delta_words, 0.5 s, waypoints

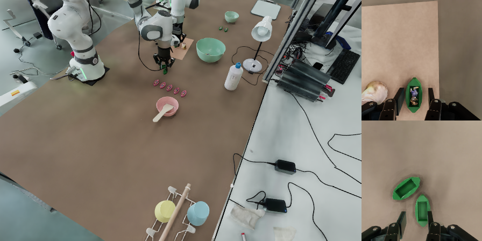R -55 855 996, -1 100 -1, 97 1 -26, 37. L 20 866 1286, -1 100 0, -92 -1 38, 40. Camera 883, 5 82 57, 100 -6 0

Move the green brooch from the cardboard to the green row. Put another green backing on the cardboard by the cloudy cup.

R right 10 down 12 away 2 cw 1 tipright 1 open 1 L right 2 near 2 tipaway 0 close 1
